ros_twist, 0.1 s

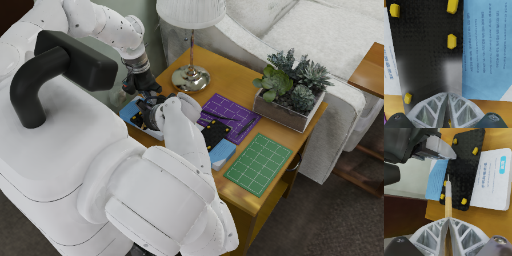R 386 221 121, 25 65 -71, 18 -76 -63, 7. L 511 310 44, 7 -21 -97, 4 98 -21, 0. Camera -199 -396 1089, 51 38 -77, 60 -80 0

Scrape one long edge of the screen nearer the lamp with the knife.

right_twist: {linear: {x: -0.058, y: 0.010, z: -0.068}, angular: {x: -0.01, y: -0.02, z: -0.03}}
right_gripper: {position: 0.000}
left_twist: {linear: {x: 0.000, y: 0.000, z: 0.000}, angular: {x: 0.00, y: 0.00, z: 0.00}}
left_gripper: {position: 0.000}
